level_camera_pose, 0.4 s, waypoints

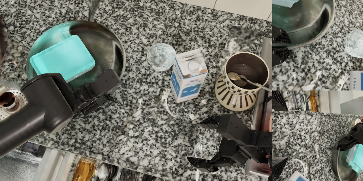R 161 930 254, -65 71 26, 38 0 93, 97. L -103 1017 435, 27 84 47, 55 26 -79, 7. Camera 1062, 0 91 40, 100 0 0
R540732313435571526538500593097 L474754359527584547555526421007

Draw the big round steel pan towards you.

L485753355522584550565526429000
